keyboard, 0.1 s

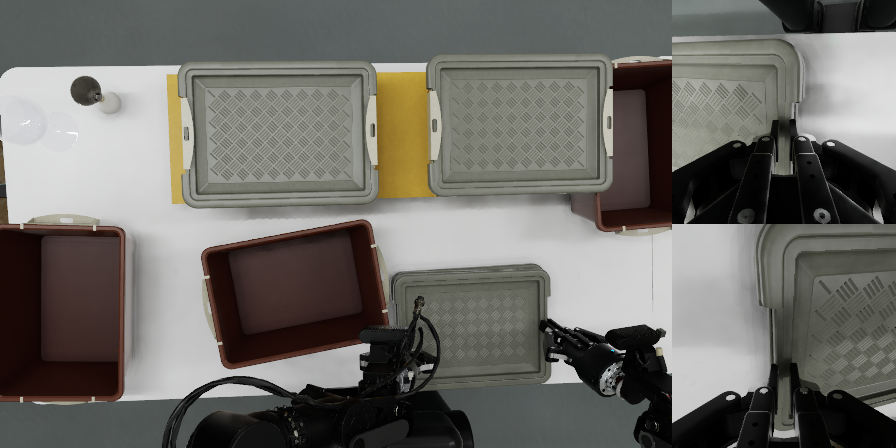R 477 989 -243, -25 92 30, -97 -25 -4, 12. L 203 991 -283, 31 95 0, -95 31 -3, 12. Camera 1033, 8 100 -5, 100 -8 0

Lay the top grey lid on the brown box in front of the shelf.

R> d3 r12 x12 L> d3 r12 w1 x12
